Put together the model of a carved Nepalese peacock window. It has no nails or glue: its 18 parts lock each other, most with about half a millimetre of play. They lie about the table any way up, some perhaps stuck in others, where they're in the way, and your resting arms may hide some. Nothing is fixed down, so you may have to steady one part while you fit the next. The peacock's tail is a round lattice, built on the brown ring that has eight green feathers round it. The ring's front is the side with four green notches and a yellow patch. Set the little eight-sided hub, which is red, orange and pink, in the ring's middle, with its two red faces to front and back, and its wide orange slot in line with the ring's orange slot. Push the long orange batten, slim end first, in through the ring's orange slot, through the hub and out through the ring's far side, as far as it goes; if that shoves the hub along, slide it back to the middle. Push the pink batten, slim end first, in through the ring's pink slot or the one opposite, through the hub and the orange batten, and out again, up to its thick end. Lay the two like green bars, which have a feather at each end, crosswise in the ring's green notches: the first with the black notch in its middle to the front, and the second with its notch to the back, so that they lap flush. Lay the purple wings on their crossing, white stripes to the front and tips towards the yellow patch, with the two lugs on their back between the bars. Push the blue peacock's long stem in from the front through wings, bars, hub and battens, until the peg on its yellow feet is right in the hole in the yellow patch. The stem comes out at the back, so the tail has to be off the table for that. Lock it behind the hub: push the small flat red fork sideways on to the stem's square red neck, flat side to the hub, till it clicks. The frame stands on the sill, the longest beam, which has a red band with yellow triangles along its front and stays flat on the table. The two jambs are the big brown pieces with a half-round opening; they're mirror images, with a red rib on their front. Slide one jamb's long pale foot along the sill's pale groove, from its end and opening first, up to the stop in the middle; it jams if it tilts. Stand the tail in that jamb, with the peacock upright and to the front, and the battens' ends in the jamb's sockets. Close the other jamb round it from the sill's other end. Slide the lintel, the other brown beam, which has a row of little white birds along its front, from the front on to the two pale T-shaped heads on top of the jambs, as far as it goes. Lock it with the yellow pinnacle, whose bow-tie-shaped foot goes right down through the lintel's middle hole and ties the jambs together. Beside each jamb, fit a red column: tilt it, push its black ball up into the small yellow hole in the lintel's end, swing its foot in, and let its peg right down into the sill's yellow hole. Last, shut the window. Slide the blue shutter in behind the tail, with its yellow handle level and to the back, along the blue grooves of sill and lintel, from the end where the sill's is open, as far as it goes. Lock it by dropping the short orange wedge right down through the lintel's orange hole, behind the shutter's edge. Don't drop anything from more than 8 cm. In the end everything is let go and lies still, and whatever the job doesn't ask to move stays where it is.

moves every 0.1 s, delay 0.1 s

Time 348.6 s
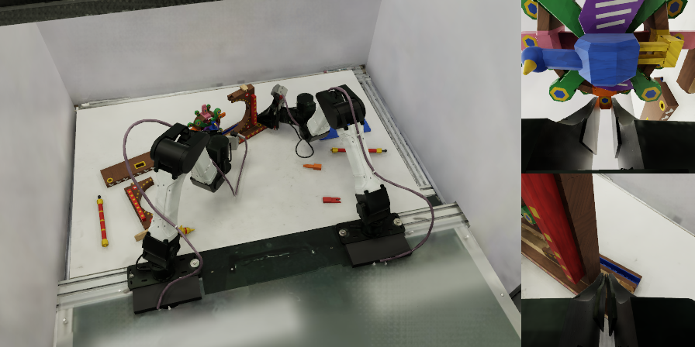C551 R494775532404504528528501596000 L444756499457504590500600495014

L532501509505504500490
L525506507502502501490
L523511507500502502490
L517510506499503502490
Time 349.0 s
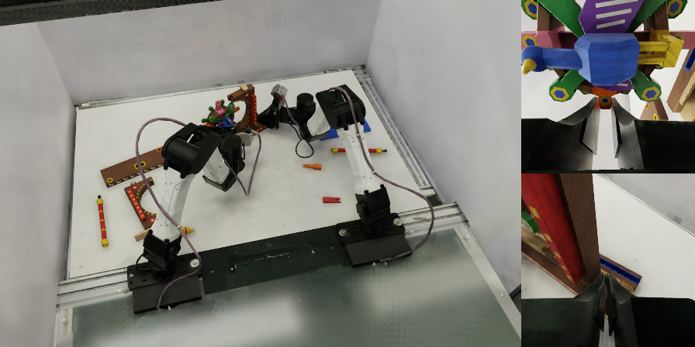C551 R494775532404504528528501596000 L453754501457500590502600501014

L511509505499504502490
L506509504498504503490
L505509504498504503490
L505509505498505503490
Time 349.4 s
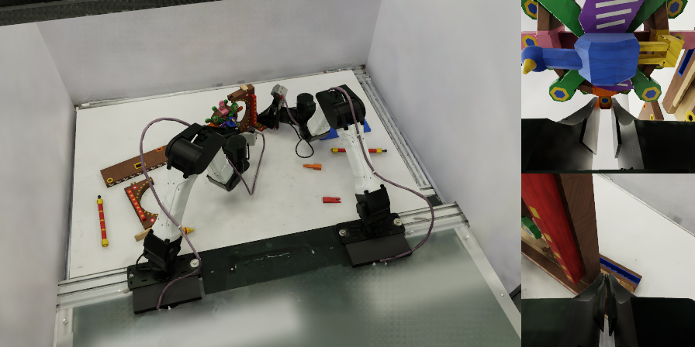C551 R494775532404504528528501596000 L454754501456500590503600502014

L506509505498505503490
L505508504499505502490
L505504504500504501490
L504500503501503500490
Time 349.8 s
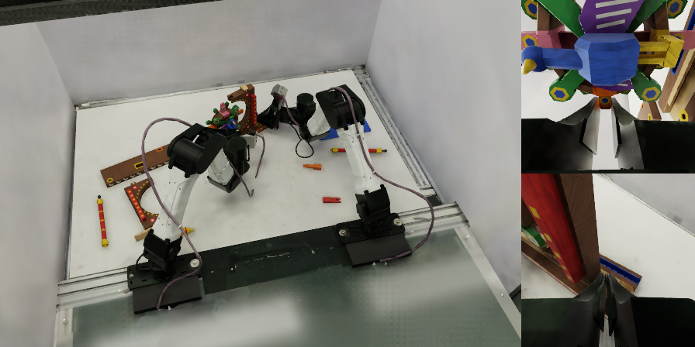C551 R494775532404504528528501596000 L455757501458501591500600499014

L502497502
L501498501
hold
hold
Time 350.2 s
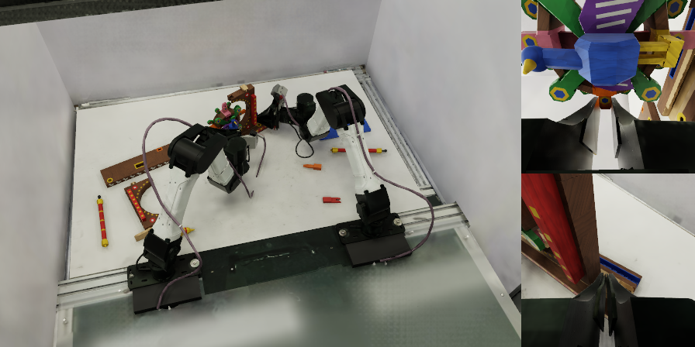C551 R494775532404504528528501596000 L455757502460500592500600500014

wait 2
L501500502
L504499503
L506499504
L507501504
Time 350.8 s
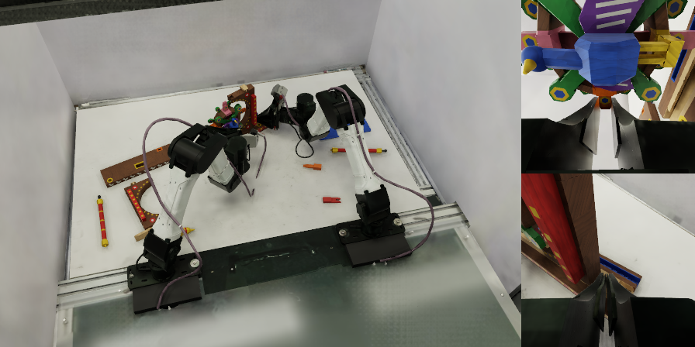C551 R494775532404504528528501596000 L456756503460499592501600502014

L505504502
L503505500497500502490
L502504498497500502490
L501504498497500502490
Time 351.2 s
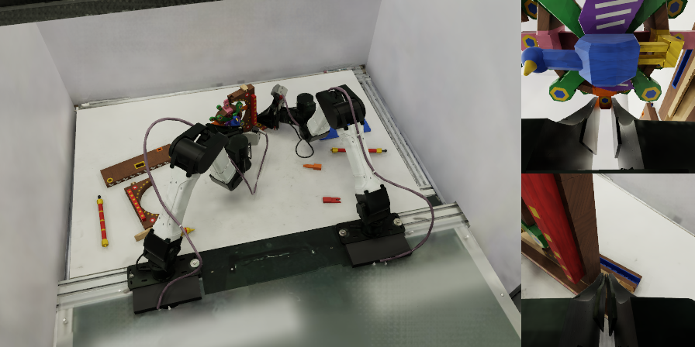C551 R494775532404504528528501596000 L457755504460498592502600503014

L501504498497500502490
L501505498497500502490
L501504498497500502490
L501504498
L500503498
L499502498
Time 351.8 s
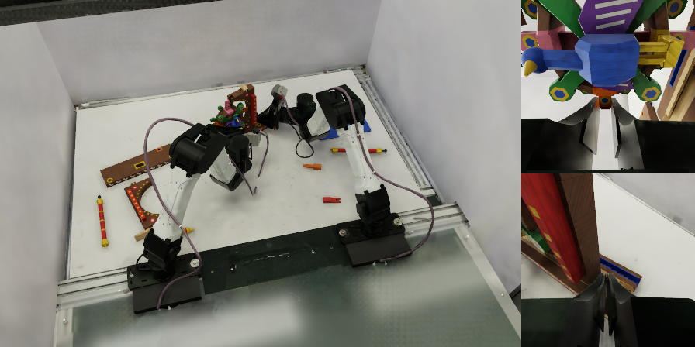C551 R494775532404504528528501596000 L458756504461500592501600501014

L498501499
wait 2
L501500501
L504500503
L504500503
L506500505
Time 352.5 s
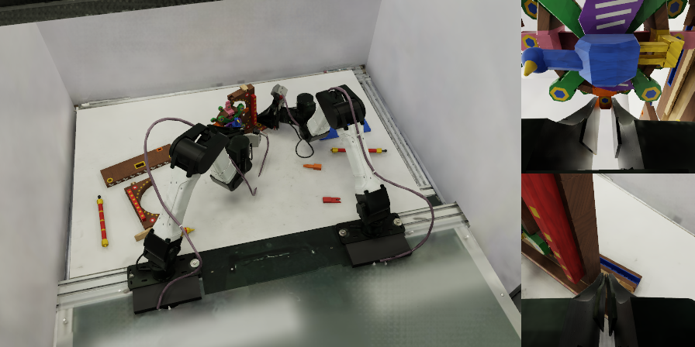C551 R494775532404504528528501596000 L458757504461500592500600499014

L508499507
L507499507
L506500506
L504500504
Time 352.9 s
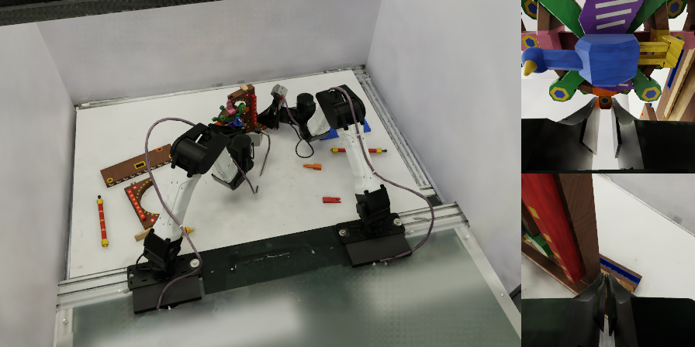C551 R494775532404504528528501596000 L459756505461500592500600500014

L504500504
L504500503
L504501503
L503500503
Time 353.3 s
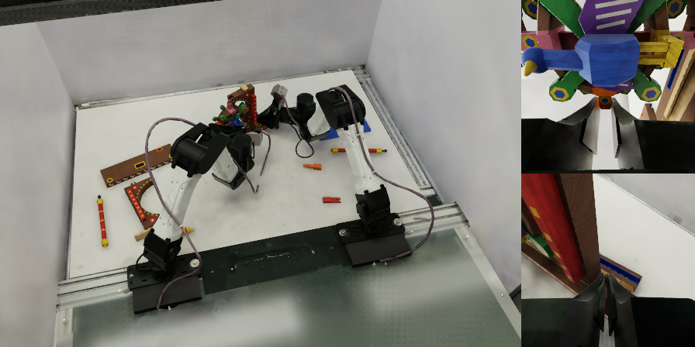C551 R494775532404504528528501596000 L459756505461500592500600500014

L501500502
L501500501
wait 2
L500500500500500500518
L500500500500500500518
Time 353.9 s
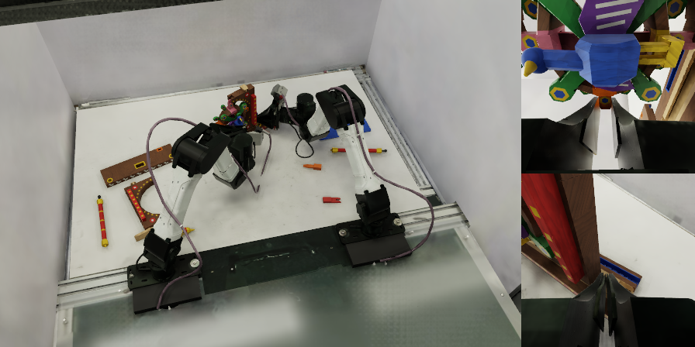C551 R494775532404504528528501596000 L460756505460500592500600500014

L500500500500500500517
hold
L499502499
L499503499
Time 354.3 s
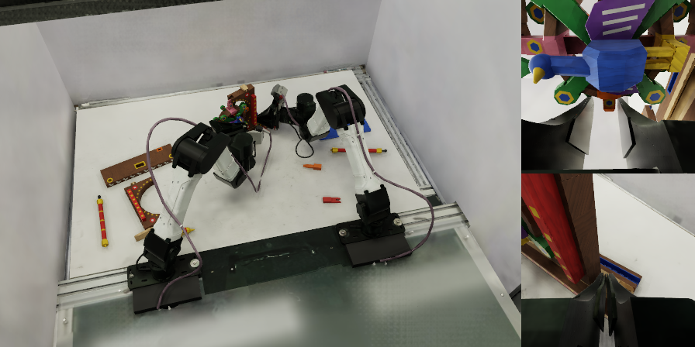C551 R494775532404504528528501596000 L460756506460500592501600501031

L499502499
L499502499
L499502499
L499502499
L499502499
L499502499
L499502499
L499502499
L499502499
L499502499
L499502499
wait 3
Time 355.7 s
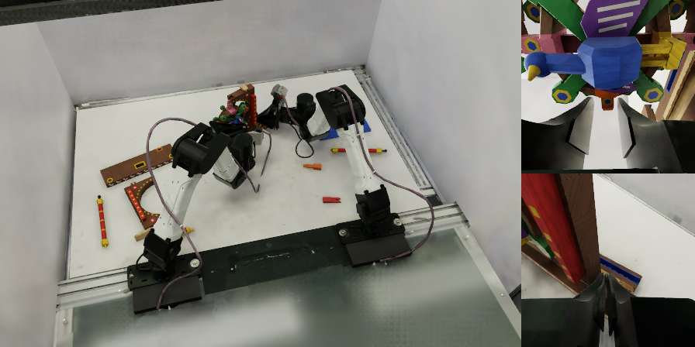C551 R494775532404504528528501596000 L460756505460500592500600500031

hold
L505501490
L509501480
L515496464
L519488454501500498500
L509465461500497495508
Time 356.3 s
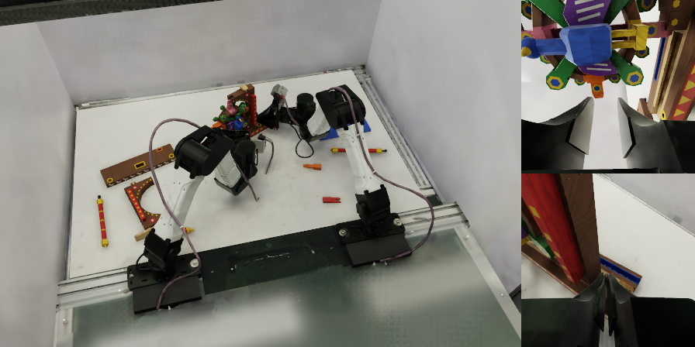C551 R494775532404504528528501596000 L463760499463503593497600496031

L496442473499495492508
L476434493497492490505
L460443503493491490500
L445466508485491492500
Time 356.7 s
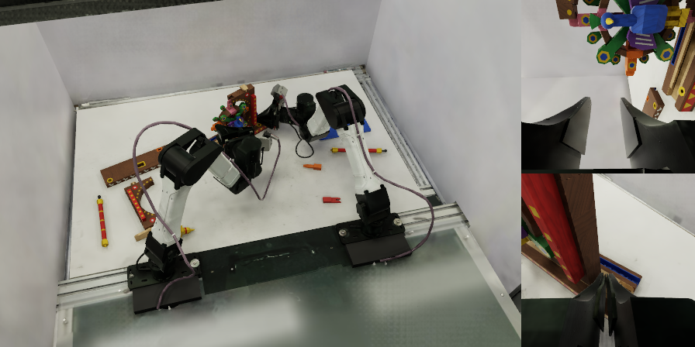C551 R494775532404504528528501596000 L465744491463505593504600497038

L439481510480491493500
L435489502478492489500
L432492494477491485500
L428501479476488479500
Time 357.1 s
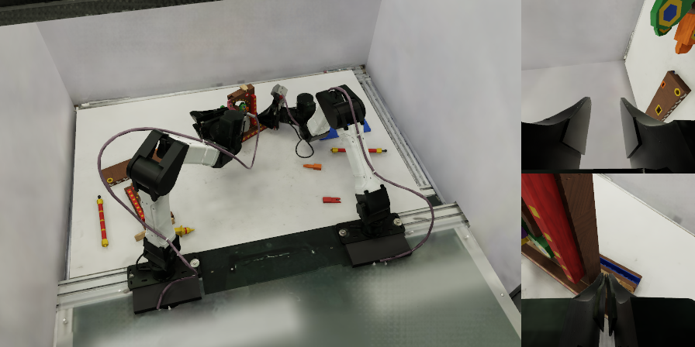C551 R494775532404504528528501596000 L446736494454521586513598483038

L426508467474484475500
L430518451473480471500
L435524439472477468500
L446529427473472465500
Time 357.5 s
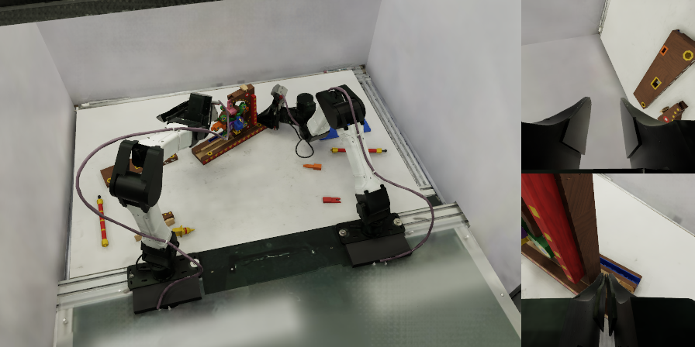C551 R494775532404504528528501596000 L422737487448549570538587467038

L455530418474468463500
L469528415476463462500
L480526414477460462500
L493522419479457463500
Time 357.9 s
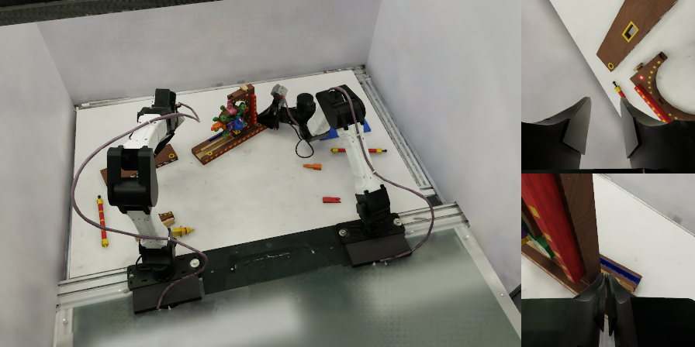C551 R494775532404504528528501596000 L405747466452579538573560467038

L502522424480456464500
L510524432479454465500
L515523437479453466500
L519522448480452468500
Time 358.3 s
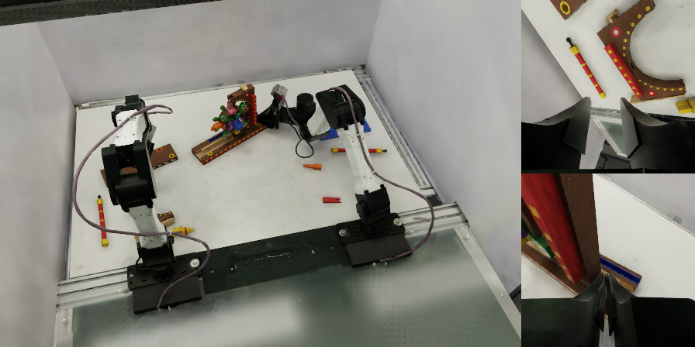C551 R494775532404504528528501596000 L402757444476597501597524501038

L521521457480452470500
L522525467482457474500
L521529475484463478500
L519525482489475485500
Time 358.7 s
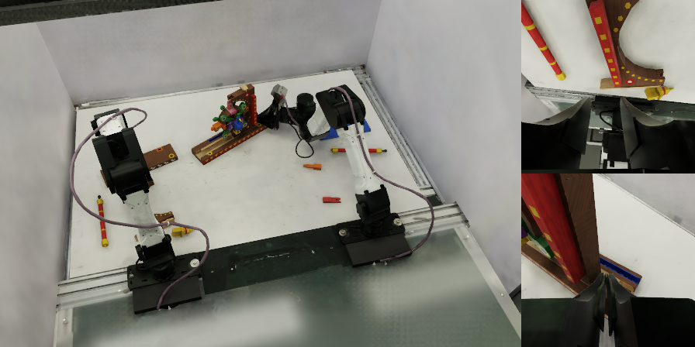C551 R494775532404504528528501596000 L404767435504598481592504540038

L517523485493484490500
L511512491497491495500
L506504495498494497500
L504499496498496498500
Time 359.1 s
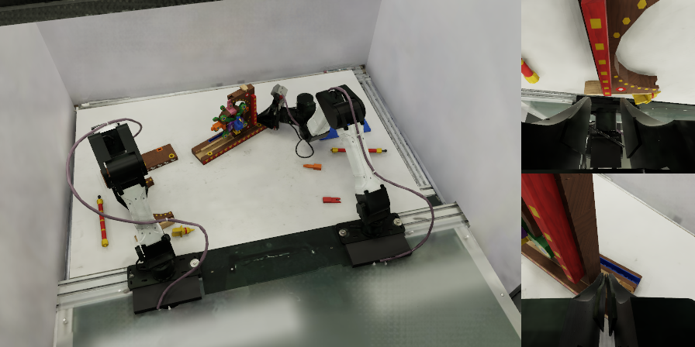C551 R494775532404504528528501596000 L408773432513597478587500549038

L504498495497497498500
L504497493497497497500
L504497493497497497500
L504497493496497497500
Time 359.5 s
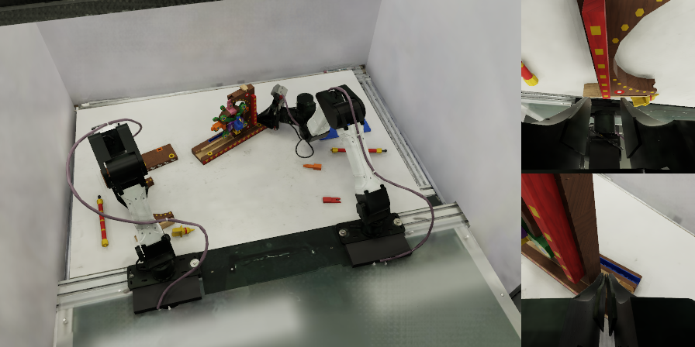C551 R494775532404504528528501596000 L408773433513597479587500550038

L504497492496498498500
L504497493496499498500
L503497495
L501498497
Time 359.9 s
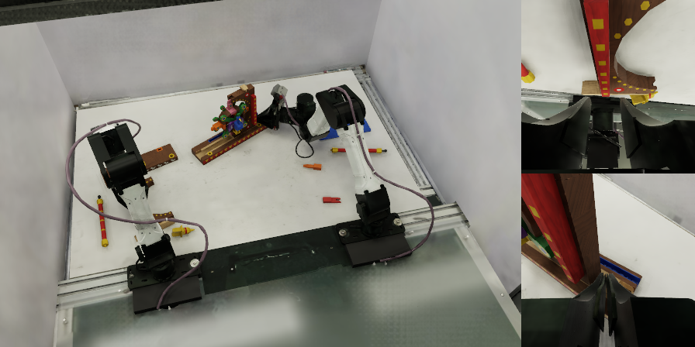C551 R494775532404504528528501596000 L408773431515596476586500552038

hold
hold
hold
hold
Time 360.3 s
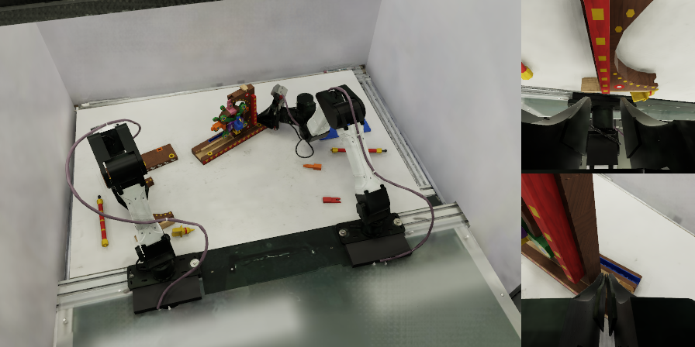C551 R494775532404504528528501596000 L409773430516596475586500552038

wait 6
L499500501
L500501501
L500505500
L500509500
L500509500
L501512499
L502513497
L502514497
L502514497
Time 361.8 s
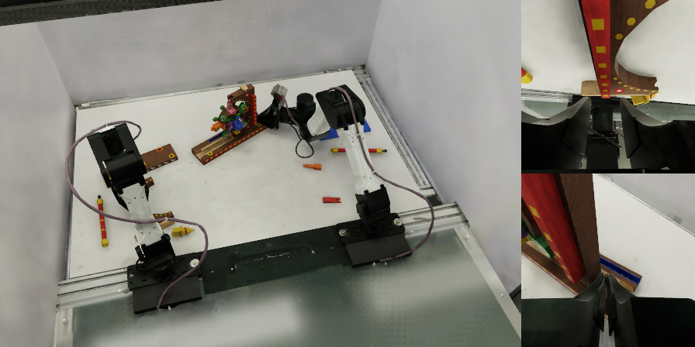C551 R494775532404504528528501596000 L409775430516596475586500552038

L501515498
L502513498
L501511498
L501508499
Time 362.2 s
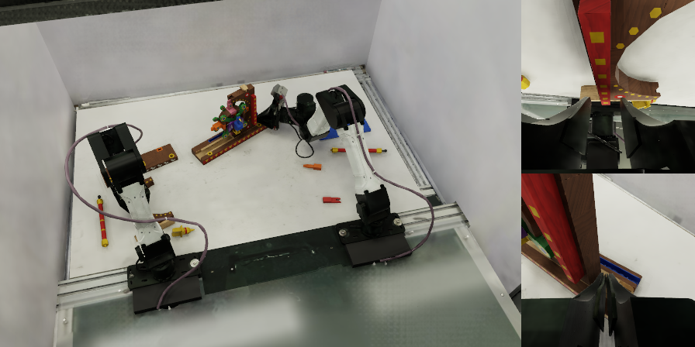C551 R494775532404504528528501596000 L409777430516596475586500552038

L501506499
L502505498
L502505498
L501504498
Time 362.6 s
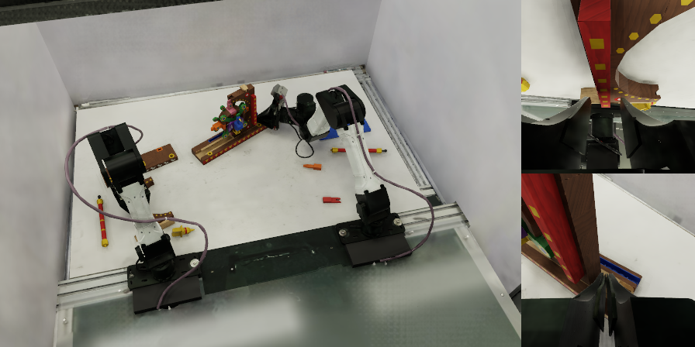C551 R494775532404504528528501596000 L409778430515596475586500552038

L501503499
hold
hold
hold
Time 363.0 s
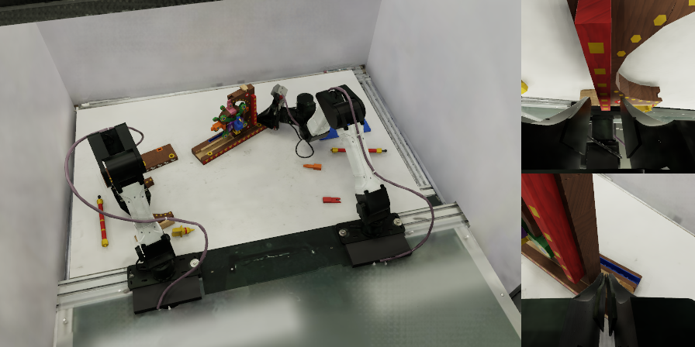C551 R494775532404504528528501596000 L409779430515596476586500552038

L500499500501500500462
L500499500501500500462
L500499500501500500476
L500499500500500500490
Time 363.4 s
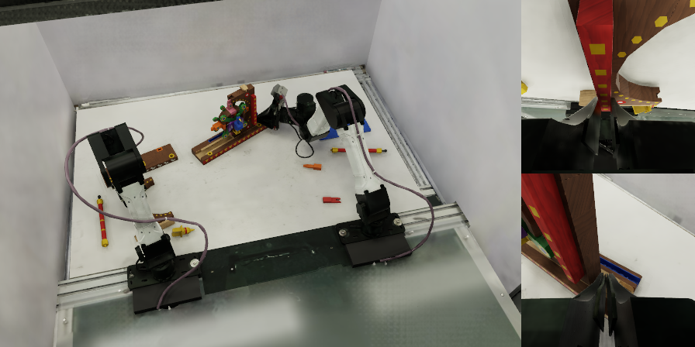C551 R494775532404504528528501596000 L409779430515596476586499552012

L500499500500500500489
L500499500501500500489
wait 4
L500489500
L500478500
L498463503503503505490
L497448504506505511490
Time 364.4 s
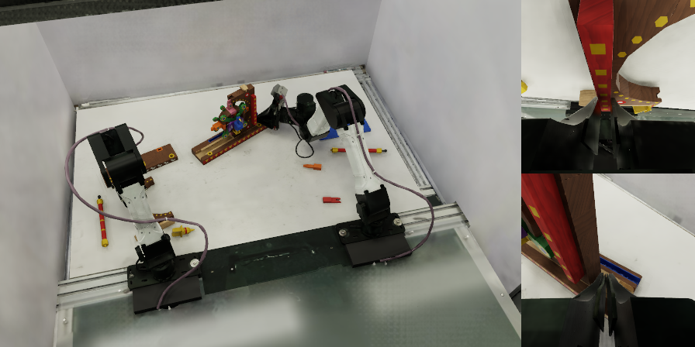C551 R494775532404504528528501596000 L409777429515596477586499552012

L493446513514510523490
L490451519520513533490
L490463529526513539490
L487476536530510541490
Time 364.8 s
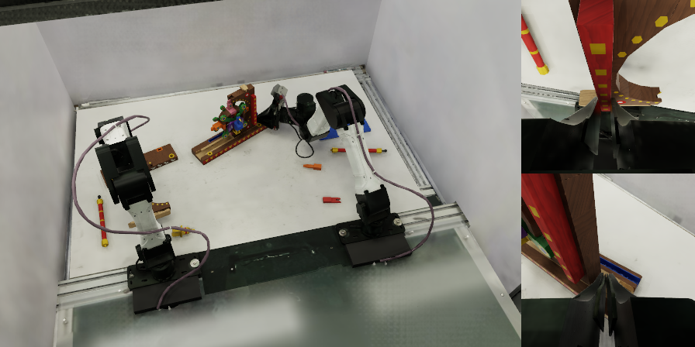C551 R494775532404504528528501596000 L409762434490599497591511541012

L486485547534505540490
L485486560541501539490
L490481571549497535490
L495476577555495532490
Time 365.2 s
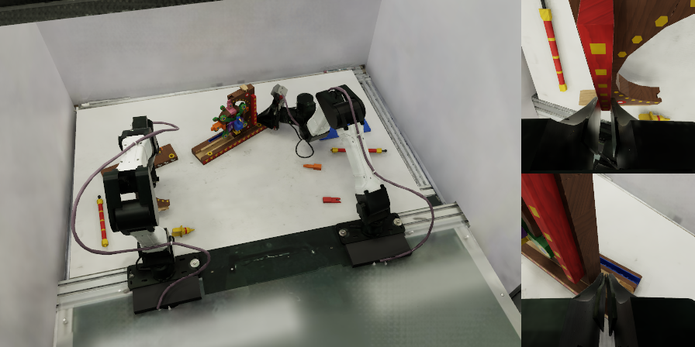C551 R494775532404504528528501596000 L410762440464591522590528535012

L504471577559492525490
L510467576562490520490
L518468568562488512490
L523467562562486506490
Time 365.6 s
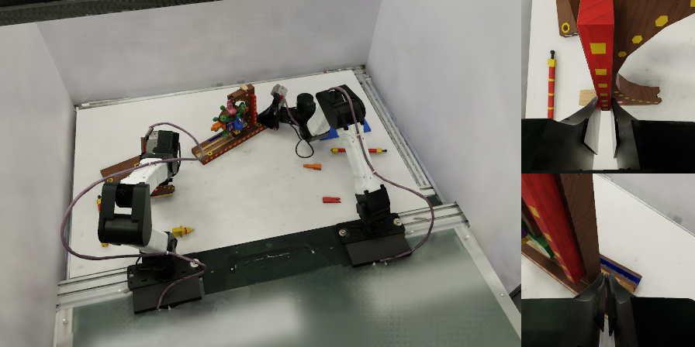C551 R494775532404504528528501596000 L414765454448566555585532543012

L529472556556486500490
L532479552549487495490
L529482546539488493490
L525484541532489493490
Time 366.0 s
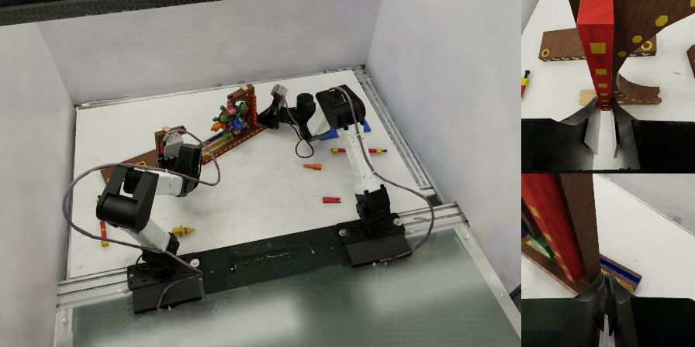C551 R494775532404504528528501596000 L424768465444541572582519553012

L520485534525491494490
L518486531520493495490
L514484525516495495490
L510483520514496496490
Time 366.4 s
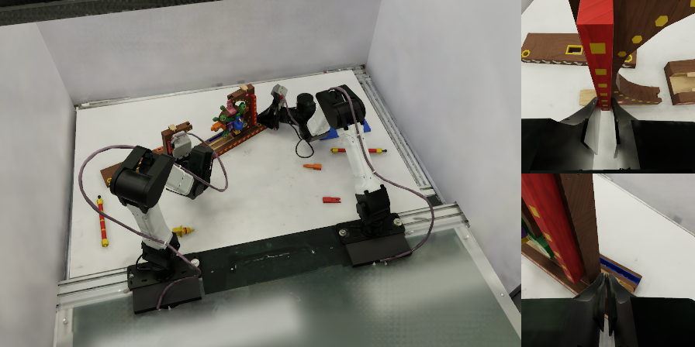C551 R494775532404504528528501596000 L429770471441533574580509559012

L507482516512496496490
L507482516512496497490
L507482515512496497490
L507481515512496497490
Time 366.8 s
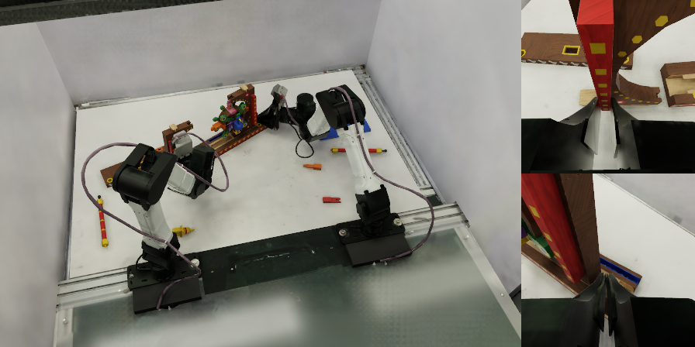C551 R494775532404504528528501596000 L429770472441532574580508560012

L505482514511496497490
L502483512510496497490
L500489507506497498490
L499496502
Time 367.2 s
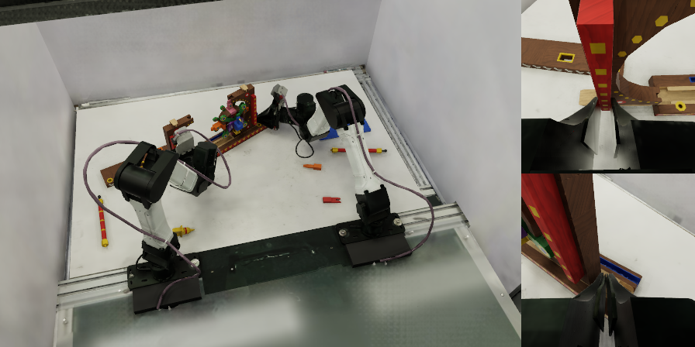C551 R494775532404504528528501596000 L431766476440527575578500562012

hold
L500502499
L500502499
L500502499
L500502499
L500502499
L500502499
L500502499
L500502499
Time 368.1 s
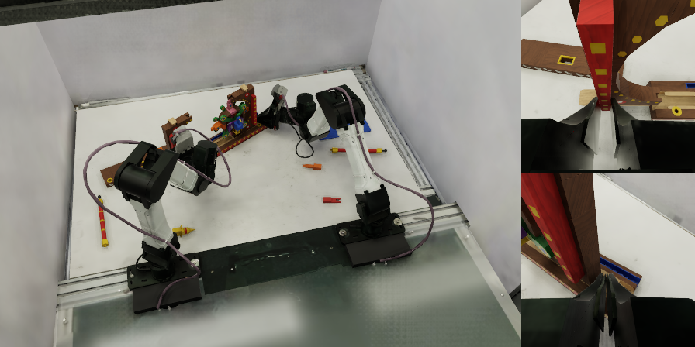C551 R494775532404504528528501596000 L431765476439526575577499563012

hold
hold
hold
hold
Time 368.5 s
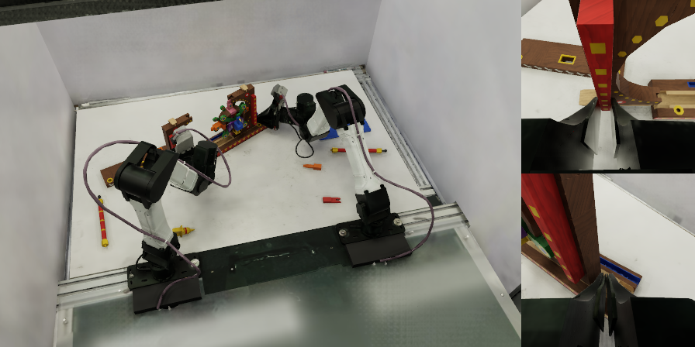C551 R494775532404504528528501596000 L431765476439526575577500563012

hold
L504500503
L506499504501501499490
L508499506
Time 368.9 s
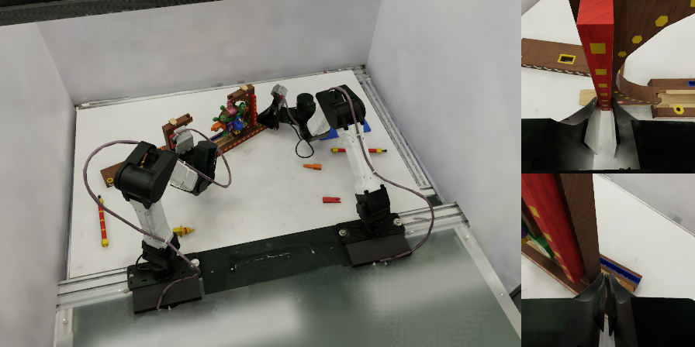C551 R494775532404504528528501596000 L431765476439526575578500563012

L509500506
L510502506
L509502505501500499490
L506502503
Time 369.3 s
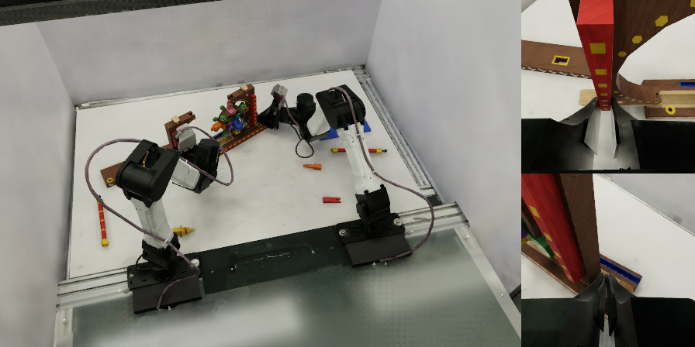C551 R494775532404504528528501596000 L433765478440526576578499562012

L503502501
hold
hold
hold
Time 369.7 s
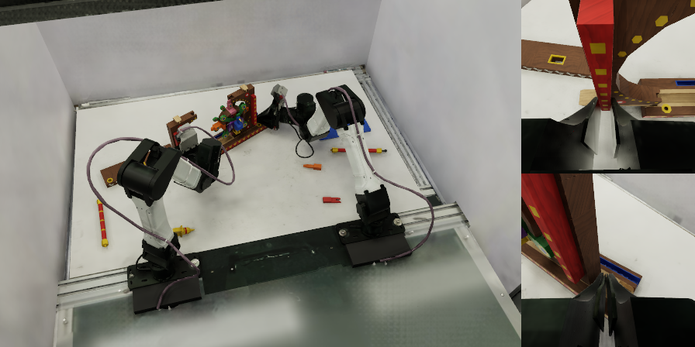C551 R494775532404504528528501596000 L435765479441527576579498562012

L501504500
L501506501
L501505501
L501506501
L502507501
